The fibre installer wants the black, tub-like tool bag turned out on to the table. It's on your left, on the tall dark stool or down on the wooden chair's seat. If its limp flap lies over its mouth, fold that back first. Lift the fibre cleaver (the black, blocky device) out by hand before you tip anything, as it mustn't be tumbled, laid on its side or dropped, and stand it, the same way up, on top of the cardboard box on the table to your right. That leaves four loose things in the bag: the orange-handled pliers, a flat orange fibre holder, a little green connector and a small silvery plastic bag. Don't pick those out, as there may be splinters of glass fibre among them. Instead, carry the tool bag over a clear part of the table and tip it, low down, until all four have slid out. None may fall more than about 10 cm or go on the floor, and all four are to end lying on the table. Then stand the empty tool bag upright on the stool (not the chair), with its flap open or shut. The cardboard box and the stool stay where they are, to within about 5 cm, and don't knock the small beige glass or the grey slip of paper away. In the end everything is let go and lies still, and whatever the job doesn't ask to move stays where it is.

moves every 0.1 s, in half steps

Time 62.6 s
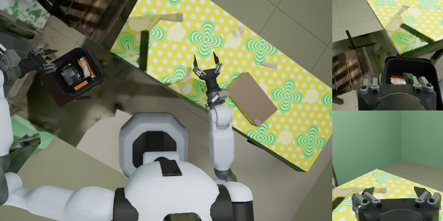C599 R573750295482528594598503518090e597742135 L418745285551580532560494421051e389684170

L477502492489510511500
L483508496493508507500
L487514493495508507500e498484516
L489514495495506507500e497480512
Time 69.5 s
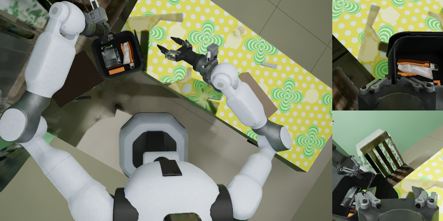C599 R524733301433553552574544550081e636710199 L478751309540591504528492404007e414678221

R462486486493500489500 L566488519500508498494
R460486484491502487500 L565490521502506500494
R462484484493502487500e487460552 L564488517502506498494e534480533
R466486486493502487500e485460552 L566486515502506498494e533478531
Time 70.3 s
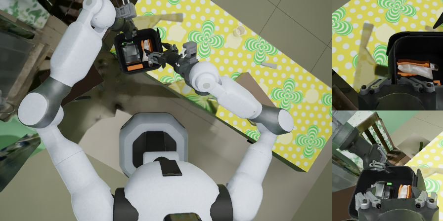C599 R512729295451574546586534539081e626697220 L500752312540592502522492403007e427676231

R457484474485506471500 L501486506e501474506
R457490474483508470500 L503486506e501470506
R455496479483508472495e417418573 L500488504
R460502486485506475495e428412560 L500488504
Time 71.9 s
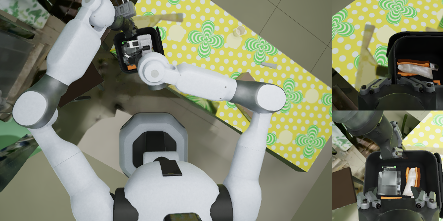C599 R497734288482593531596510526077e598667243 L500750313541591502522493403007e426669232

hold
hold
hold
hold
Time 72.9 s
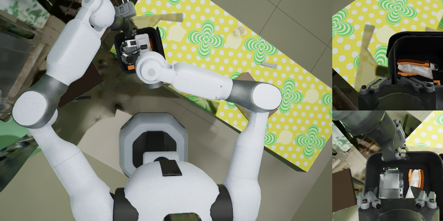C599 R494739290482593531596510526077e596669244 L500750313541591502523492403007e426668232

R483558514
R491536509
R497530506
R495530511
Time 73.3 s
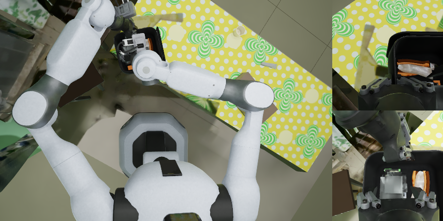C599 R492747293482593531596510526077e593673244 L500750313541591502523492403007e426668232

R498526504e494502501
R498520504e494498501
R499518508
R499516506
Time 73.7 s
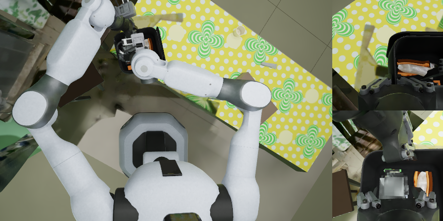C599 R491751294482593531596510526077e591673244 L500750313541591502523492403007e426668232

R502512502
R502508502
R508506503501502494500
R514502502503504488500
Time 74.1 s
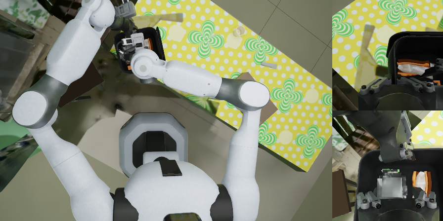C599 R492752294485594532597507525077e590674244 L500750313541591502523492403007e426668232

R508498499501504492500
R510496503501504492500
R517496504503504490500
R510496503503502494500
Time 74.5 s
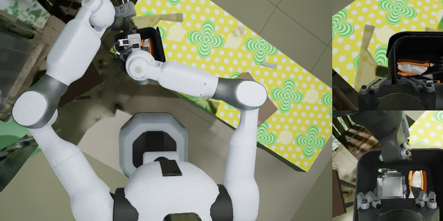C599 R494752294491594533597501522077e588672245 L500750313541591502523492403007e426668232

R506500501
R504500502e498490502
R504500502e498490502
R504500502
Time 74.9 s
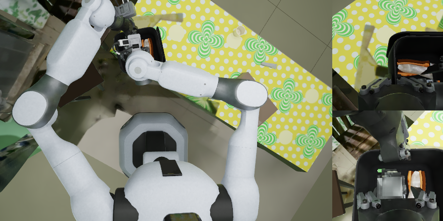C599 R494751294492594534598501522077e587671245 L500750313541591502523492403007e426668232

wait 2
R500506502
R496512502500502500500
R496518502
R496520500
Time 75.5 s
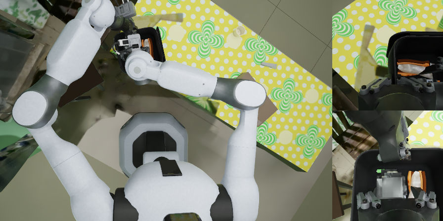C599 R494754295492594534598500521077e587672245 L500750313541591502523492403007e426668232

R496518500
R496512500
R496510500
R496512500
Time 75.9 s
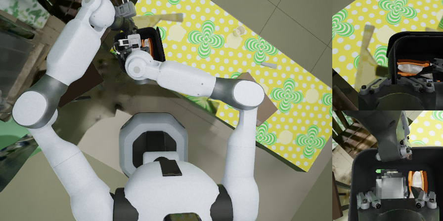C599 R494756296492594534598500521077e586673245 L500750313541591502523492403007e426668232

R496516500
R496510498498500500475
R498504498498500500475
R500502500500500500483
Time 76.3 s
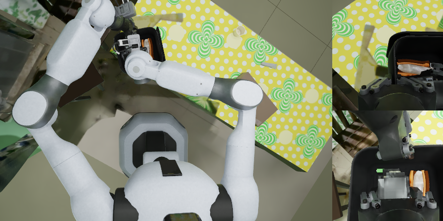C599 R494757296492594534598501521066e586674245 L500750313541591502523492403007e426668232

R500502500500500500487
R500502500500500500487
R500502500500500500487
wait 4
R501472492
R502442486
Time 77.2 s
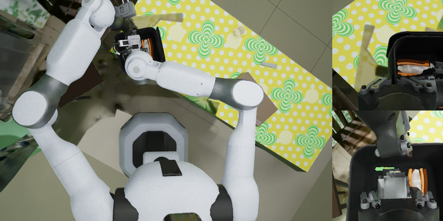C599 R495756294493594533598500521066e586672245 L500750313541591502522492403007e426668232

R497440492
R495434492
R500430480 Le504486504
R498420480 Le505482506
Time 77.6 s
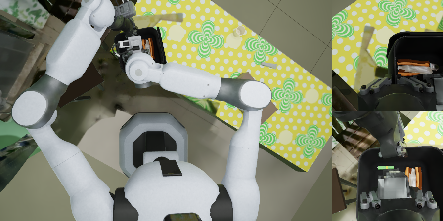C599 R496744290494594533598500521066e589667245 L500750313541591502523492403007e426667233

R498418484 L494502503
R504420485
R506416485
R501438490
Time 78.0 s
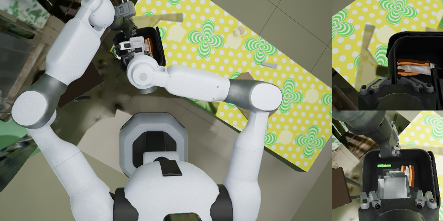C599 R498731287493594533598500521066e593660245 L500750313541591502523492403007e427666233

R517448494502502502490e523458493
R541448490e541454490 Le505480506
R554438494 Le505478506
R532458495
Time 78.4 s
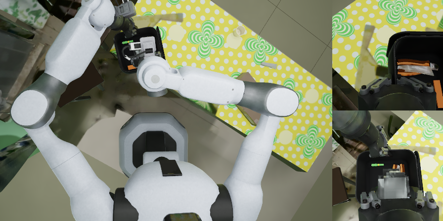C599 R506722285494594533598500519066e600653243 L500750313541591502522493403007e427664233

R534474494502502502490
R553482490e554488480
R560482496e558490478
R558486494502502502490
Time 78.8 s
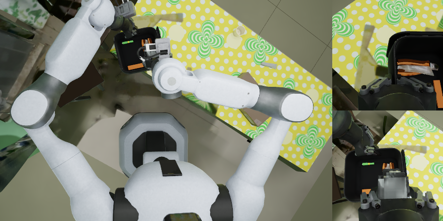C599 R517720284495594533599500517066e610652239 L500750313541591502523492403007e427663233

R559492490 Le506480503
R555492490502502502490 Le507478505
R553494488502504502490
R559496488500504502490
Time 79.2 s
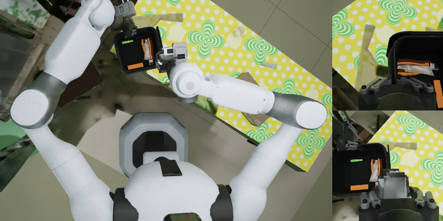C599 R530721282495594533599500514066e621653233 L500750313541591502523493403007e427661233

R557494490500504502490
R555496488502504502490
R559496484502506500490
R565498485502506500490e553482454 Le507482505
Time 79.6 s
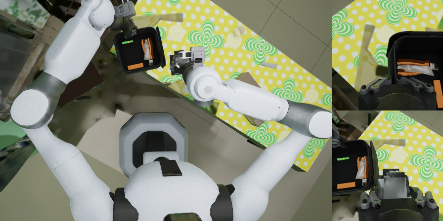C599 R543722279497594533600500510066e632654226 L500750313541591502523492403007e427660233

R545496489e538478464 Le509480505
R547496489502506502490
R555498484502508502490
R569502483502510500490
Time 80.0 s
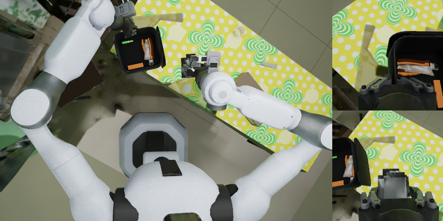C599 R555723276498594534600500504066e641652217 L500750313541591502522492403007e428658234

R545500487e532482460
R545502485500506500490e532480458
R557502484502508502490 Le509480505
R568508481502510502490 Le509480505
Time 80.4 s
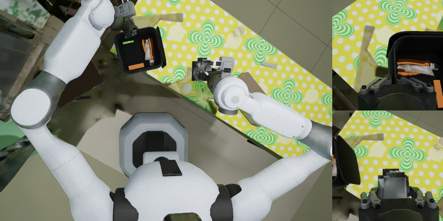C599 R567725272500594534600500498066e648651208 L500750313541591502523492403007e428657234

R545504485502506500490
R540506484502506500490
R552508480502510500490e528498447
R554510480500510500490e526496447
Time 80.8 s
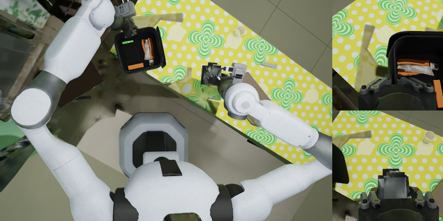C599 R578728268503594533600500491066e654652198 L500750313541591502523492403007e429656234

R547506485502508502490 L520490520508504501495
R549506485502508502490 L543478540519510504494e530476515
R550510481502508500490 L553470547525510505494e534474516
R531506487 L533478531516506502495
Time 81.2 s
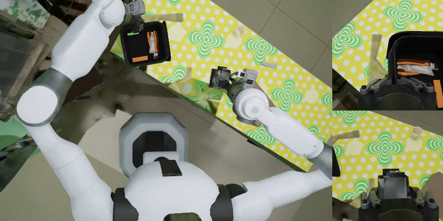C599 R589731265505594533599500485066e659654187 L508746320539591511518505402007e434653237

R536508484500506500490 L531484527514506502495
R550510482502510502490 L541480540521508504495
R554512480502512500490 L549474541521508504495
R550514479500510500490 L549472541522508502495
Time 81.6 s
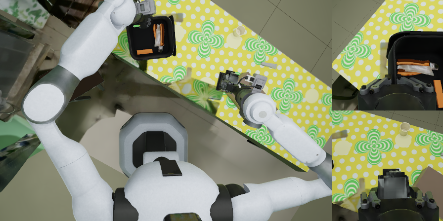C599 R599734260507594533598500478066e662656177 L516742328538590522512518402007e438652238

R556516478500510500490 L549474545524508501495
R552514480502510500490 L544476537520508502495
R550514479502510502490 L548478539522508502494
R554516476502510502490 L547476547526508501495
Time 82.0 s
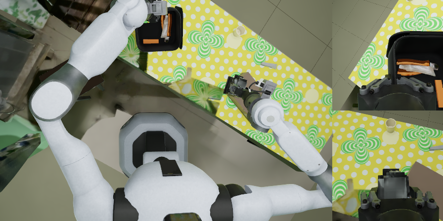C599 R611738256510594533596500471066e664659164 L525738336538586534507534406007e443651240

R552514478500512500490 L544480539524508501495
R550514479500510500490 L546484539524508501495
R556518480502510500490 L551484545528508501495
R554518480502512500490 L549484541524508499495
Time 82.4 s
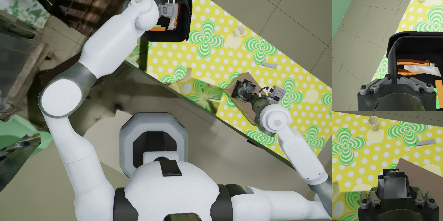C599 R622743250513594531593500463066e664661153 L535735345540579547501551414007e448653242

R552516480500512500490 L546488539524508499495
R556518480500512500490 L546488549530508499495
R552518482502510500490 L541492540526508499495
R550520481502510500490 L536498532524506499495
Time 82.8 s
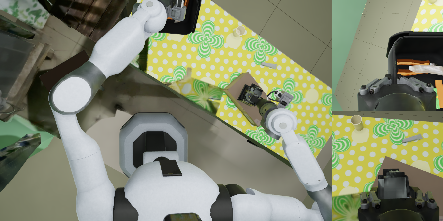C599 R633747246515594530590500456066e663661144 L544732353543568559497566425007e452656244

R556522480502512500490 L532498535526506499495e513536505
R552520482500510500490 L529500527524506499495e510536503
R543528485500508500490e496484480 L524500520522506496495
R535534490502508500490e497480490 L522498514524506495495
